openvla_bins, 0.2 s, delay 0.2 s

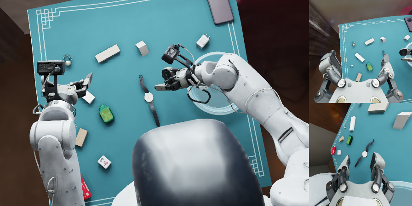R 21 -71 1306, -83 11 54, 38 -60 71, 64. L -253 -83 1142, -1 -68 73, 100 -4 -2, 121. Camera 1380, 0 -17 -99

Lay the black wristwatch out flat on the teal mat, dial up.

130 127 121 129 127 128 255 128 128 128 128 128 128 255
